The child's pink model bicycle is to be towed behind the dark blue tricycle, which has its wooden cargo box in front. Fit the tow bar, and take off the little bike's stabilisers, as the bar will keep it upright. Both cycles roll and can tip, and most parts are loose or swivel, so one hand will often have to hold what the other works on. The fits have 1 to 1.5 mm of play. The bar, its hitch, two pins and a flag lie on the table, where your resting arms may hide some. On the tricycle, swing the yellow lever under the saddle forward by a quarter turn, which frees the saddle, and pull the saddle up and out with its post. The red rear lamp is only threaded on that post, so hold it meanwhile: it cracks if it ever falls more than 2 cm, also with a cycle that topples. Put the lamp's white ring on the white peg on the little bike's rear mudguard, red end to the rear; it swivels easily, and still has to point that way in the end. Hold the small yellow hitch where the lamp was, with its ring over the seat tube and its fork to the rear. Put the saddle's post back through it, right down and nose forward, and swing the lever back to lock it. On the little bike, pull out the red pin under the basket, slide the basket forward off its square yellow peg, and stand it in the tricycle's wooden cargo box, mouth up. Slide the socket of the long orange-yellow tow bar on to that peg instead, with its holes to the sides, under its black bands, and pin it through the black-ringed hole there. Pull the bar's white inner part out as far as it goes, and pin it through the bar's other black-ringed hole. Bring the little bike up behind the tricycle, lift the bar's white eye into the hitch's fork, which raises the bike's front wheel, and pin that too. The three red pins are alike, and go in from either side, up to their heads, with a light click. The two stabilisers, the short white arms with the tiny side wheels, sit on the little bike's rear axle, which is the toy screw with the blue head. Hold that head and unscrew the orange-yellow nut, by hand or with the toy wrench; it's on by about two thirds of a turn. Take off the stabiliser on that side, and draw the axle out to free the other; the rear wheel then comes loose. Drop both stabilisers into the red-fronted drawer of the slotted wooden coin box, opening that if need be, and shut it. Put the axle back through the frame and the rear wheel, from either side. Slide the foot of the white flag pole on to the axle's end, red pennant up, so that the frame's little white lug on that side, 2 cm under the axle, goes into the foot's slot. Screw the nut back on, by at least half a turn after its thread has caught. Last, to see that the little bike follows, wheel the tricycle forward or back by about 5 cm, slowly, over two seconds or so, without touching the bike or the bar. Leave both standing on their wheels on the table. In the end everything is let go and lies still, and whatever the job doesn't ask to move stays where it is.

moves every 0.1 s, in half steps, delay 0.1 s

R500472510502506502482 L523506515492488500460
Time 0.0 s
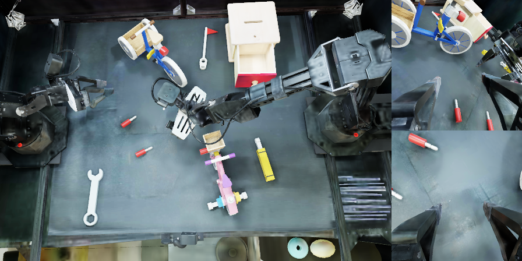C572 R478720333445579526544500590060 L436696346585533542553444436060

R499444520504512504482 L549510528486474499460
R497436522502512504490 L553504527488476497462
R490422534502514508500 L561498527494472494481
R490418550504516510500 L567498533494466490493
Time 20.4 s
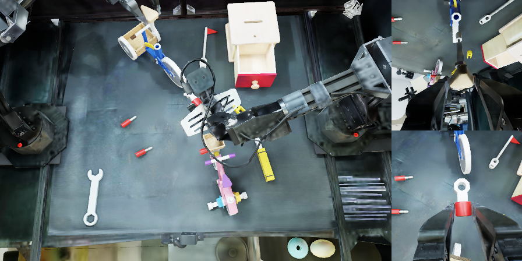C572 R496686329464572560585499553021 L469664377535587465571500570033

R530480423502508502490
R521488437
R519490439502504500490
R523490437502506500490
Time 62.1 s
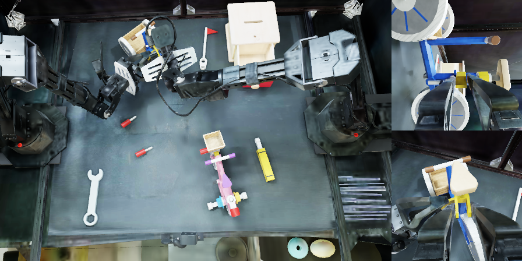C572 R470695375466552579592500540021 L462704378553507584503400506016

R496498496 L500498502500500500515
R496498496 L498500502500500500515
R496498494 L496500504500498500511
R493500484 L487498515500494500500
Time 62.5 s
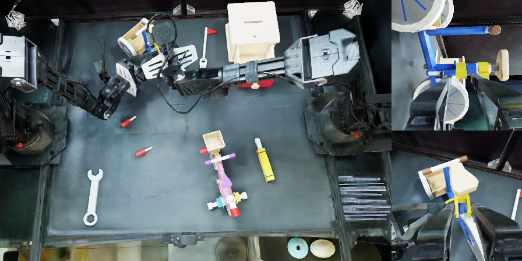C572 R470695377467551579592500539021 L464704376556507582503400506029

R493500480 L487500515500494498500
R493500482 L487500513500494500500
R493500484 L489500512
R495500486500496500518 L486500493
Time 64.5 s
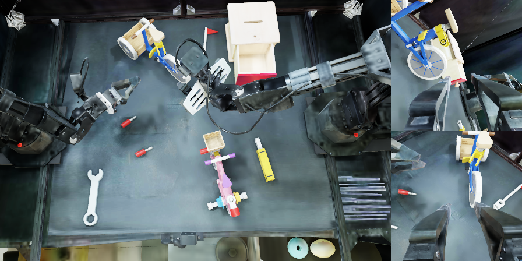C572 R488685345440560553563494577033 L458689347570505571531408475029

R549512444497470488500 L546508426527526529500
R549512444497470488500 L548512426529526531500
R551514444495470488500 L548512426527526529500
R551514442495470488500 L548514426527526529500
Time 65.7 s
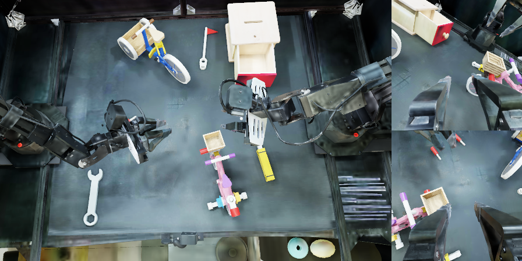C572 R513682315431571511508493599033 L480693314589522541546460421029

R543524438495470486500 L551514428525526529500
R528524457497480488500 L536510450515518519500
R522528461496484490500 L534510456511516517500
R520530463496484490500 L536510460513516517500
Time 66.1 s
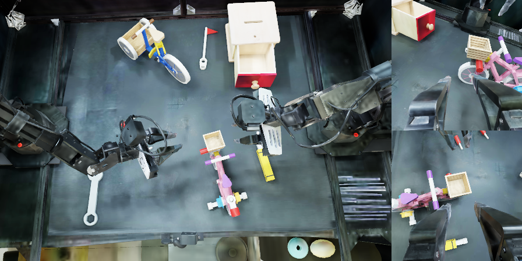C572 R520682306433574498491495600033 L486696305589531533541479411029

R520530459496482490500 L540508460513516517500
R513526471498488490500 L529506471508510510500
R505528476498490492500 L527504481508508508500
R501532480498490490500 L527506487508508508500
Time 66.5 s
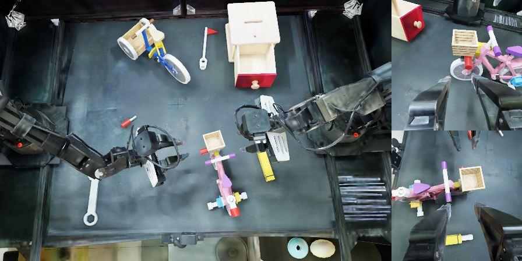C572 R523684300435576491482497598033 L491697300588537529535489407029

R499534480498490492500 L527506489506508508500
R497534484498492492500 L526504491506506506500
R497534486498494492500 L524504491506506506500
R497536488500494490500 L523504489504506506500
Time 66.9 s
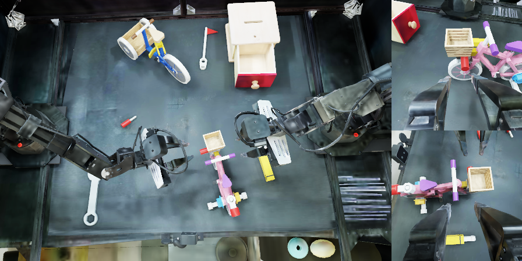C572 R523685297437576486476497597033 L494699299587540527532496405029

R499536488500494490500 L523502489504506506500
R498532490498496492500 L520500491502506504500
R496526494498500494500 L514498495
R498524498498502494500 L510498494
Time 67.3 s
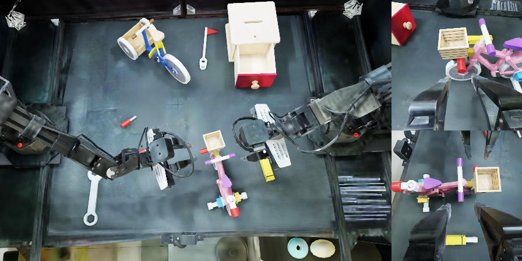C572 R523687295439577484472498596033 L496700299587543526529500404029

R498522500500502494500 L508496494
R498524500500502492500 L508496494
R498524500500502492500 L508494494
R498516502 L506498496
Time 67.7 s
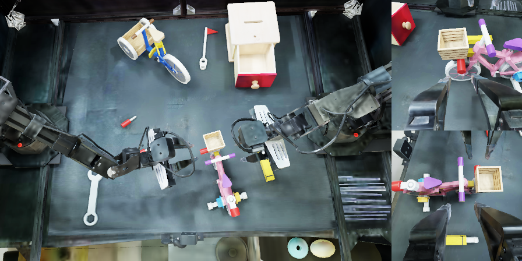C572 R523688295440578484472498596033 L497700299587543525528500404029

R498508502 L504498496
R498504504
R498502504
hold
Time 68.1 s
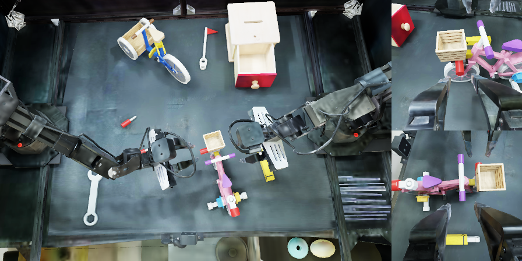C572 R523690295441579484472499596033 L497700298587543525528500404029

hold
hold
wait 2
R494508498 L510502504500498498500
R488514495 L516506505
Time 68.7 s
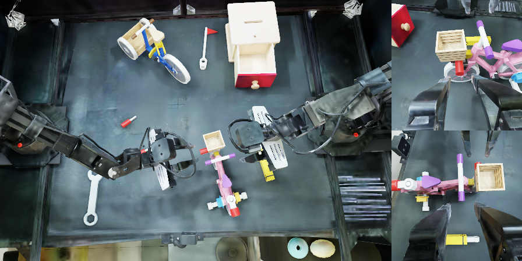C572 R522690295441579484472499596033 L498700298587542525528500404029

R486518495 L518508509
R490510498 L512506507
R492510500 L510504504500500498500
R490510498 L512506503
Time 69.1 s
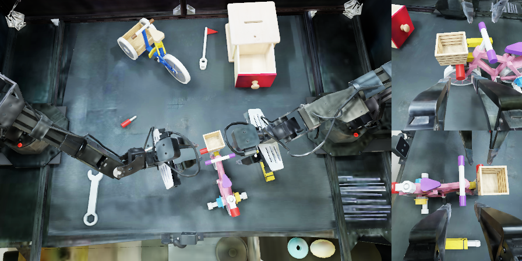C572 R520692295441579484472499596033 L500701299587542526528500404029

R490512498 L514504507
R490512498 L514504507500498498500
R490510498 L512504505
R494506500 L508502502
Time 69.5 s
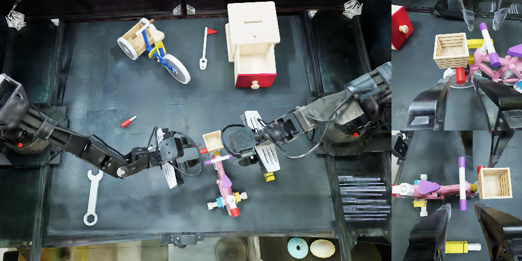C572 R519695294441579484472499596033 L502702299587541526528500404029

L504500502
L502498504
hold
hold
hold
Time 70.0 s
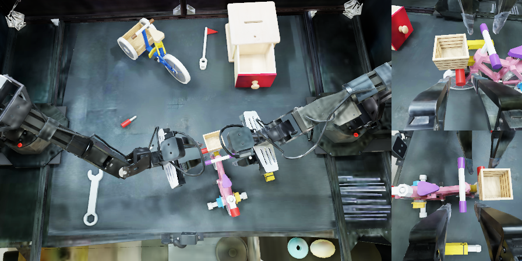C572 R518695294441579484472499596033 L503702300588541526528500404029

hold
hold
hold
hold
R500498498500500502467 L498500500500500500470
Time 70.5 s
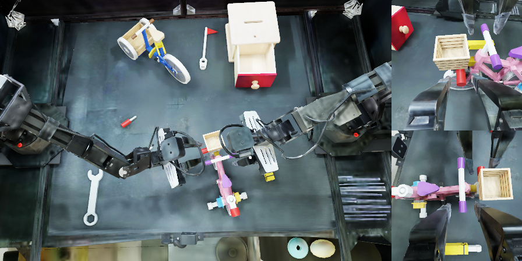C572 R518695294441579484472499596033 L503702300588541526529500404029

R500498498500500502467 L500498500500500498470
R500500498500498500481 L500500500500500500483
R502500498500498500492 L500500500502502500487
R502502500500500500492 L498500498500502500487
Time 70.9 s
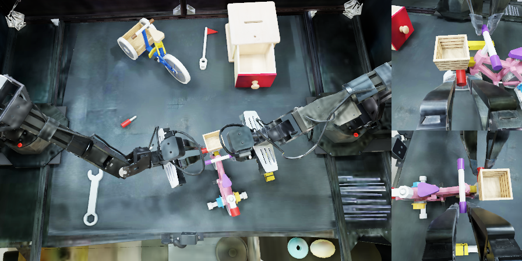C572 R518695294441579484473499596010 L503702300588540526529499404013

R502500500500500500492 L498500500500502500487
L486500497
L476502493
L468500490
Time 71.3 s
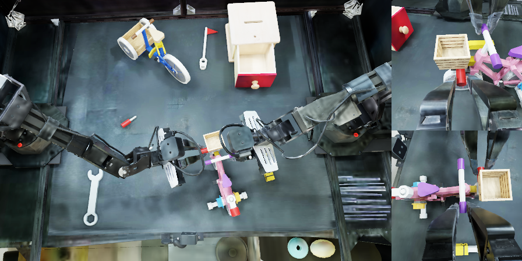C572 R518695294441579484473499596010 L502702300588540526528500404013

L468500490
L472500491
L480500493
L482498493
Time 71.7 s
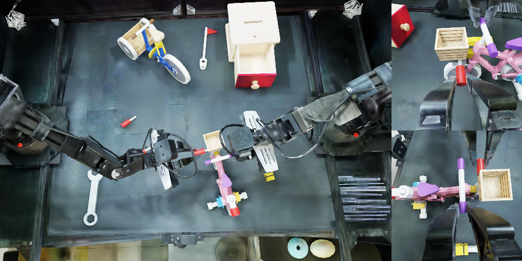C572 R518695294441579484473499596010 L499702299588540526528500404013

L478500493
L476500491
L476498491
L484496491
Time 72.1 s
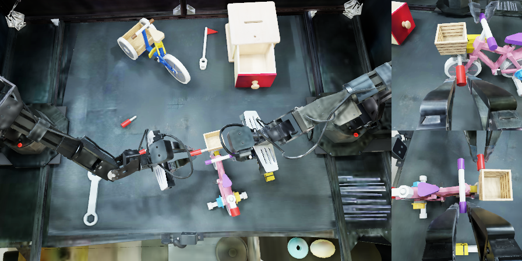C572 R518695294441579484473499596010 L496703298588540526528500404013

L490496496
L494496496
L494496496
L494496496
L494496496
L494498496
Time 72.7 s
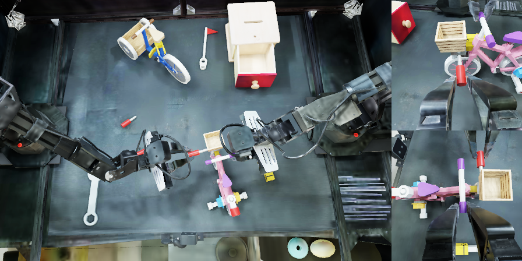C572 R518695294441579484473499596010 L495702298588540526528500404013

L496498498
hold
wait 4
L484526501500500506490
L470554503497500514490
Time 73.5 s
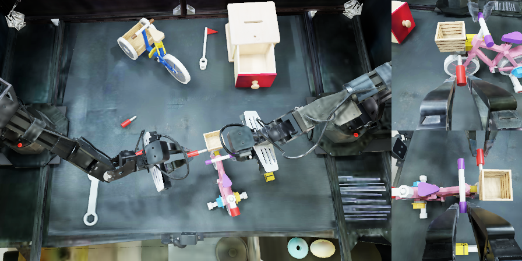C572 R518695294441579484473499596010 L494702298588541526528499404013

L460572500495500518490
L470558501495500514490
L474568499497500516490
L476582499497502518490
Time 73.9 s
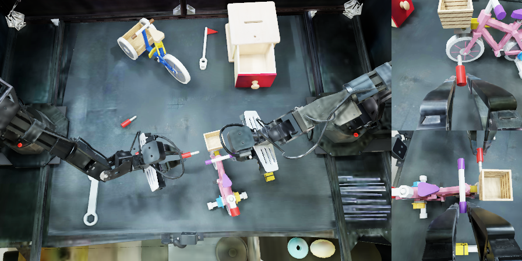C572 R518695294441579484473499596010 L489710298585547525529498404013

L476592499495502520490
L482578501497502514490
L492560504500502508490
L496538506
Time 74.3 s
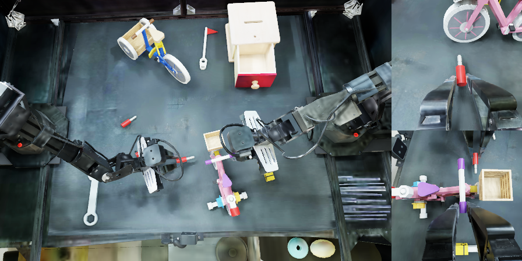C572 R518695294441579484473499596010 L485722297581554522528497404013

L498524508
L498518510504498504519
L498516510502498504519
L498514510502498504516
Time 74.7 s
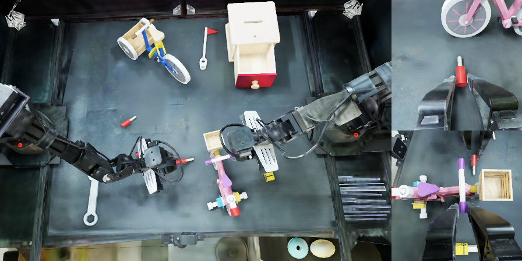C572 R518695294441579484473499596010 L485724297581555522528498404022

L500510508
L500508504
L500504500
hold
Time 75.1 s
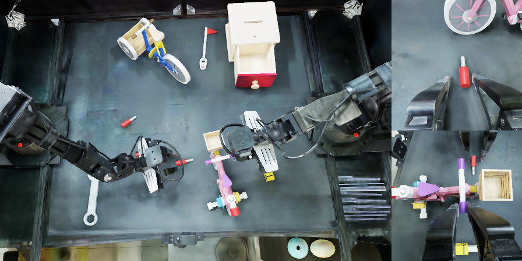C572 R518695294441579484473499596010 L485726298580556523529498404031

L478482493506508502500
L455466486510516504500
L459460482514526505500
L471466481518536507500
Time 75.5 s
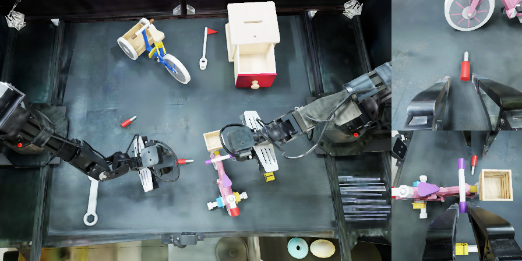C572 R518695294441579484473499596010 L481724298579557521523504403031

L483472487522540507500
L488472493524540505500
L494474498524538505500
L496472498524538503500
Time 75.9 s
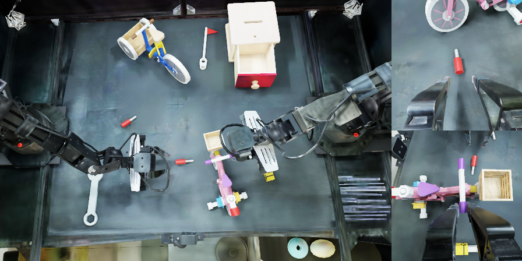C572 R518695294441579484473499596010 L478720296580559510499518402031

L500472498524536503500
L504472498526536501500
L508470500524536501500
L512466501524538501500
